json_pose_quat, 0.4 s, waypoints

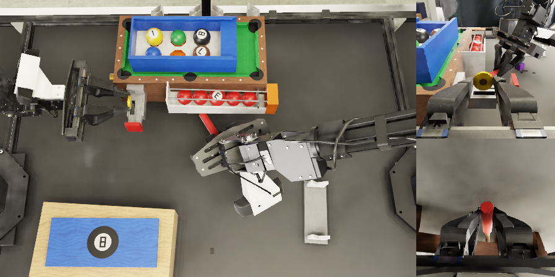R 109 -20 39, 41 24 -88, -48 88 1, 13. L 156 157 130, -1 -100 0, -100 1 0, 25. Camera -144 -2 782, 33 0 -95, -1 -100 -1
{"right": {"position": [0.109, -0.020, 0.039], "rotation": [0.235, -0.240, 0.939, 0.066], "gripper": 0.013}, "left": {"position": [0.156, 0.157, 0.130], "rotation": [0.504, 0.497, -0.503, 0.495], "gripper": 0.025}}

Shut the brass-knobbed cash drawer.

{"right": {"gripper": 0.000}, "left": {"position": [0.155, 0.154, 0.128], "rotation": [0.505, 0.494, -0.507, 0.495], "gripper": 0.000}}
